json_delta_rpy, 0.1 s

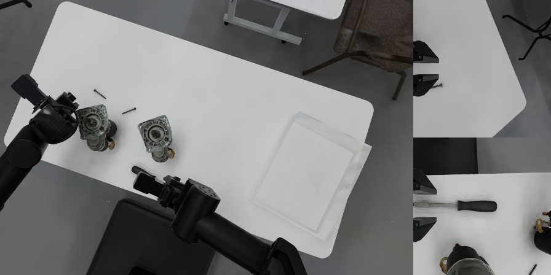R 336 13 80, 4 37 -93, 100 -8 1, 32. L 477 384 162, 35 38 -86, 86 -49 13, 17. Camera 430 -98 1156, 9 4 -99, 36 -93 0

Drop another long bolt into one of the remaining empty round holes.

{"left": {"position": {"x": 14.5, "y": 2.2, "z": -16.6}, "rotation": {"roll": -2.6, "pitch": 2.9, "yaw": 2.7}}}
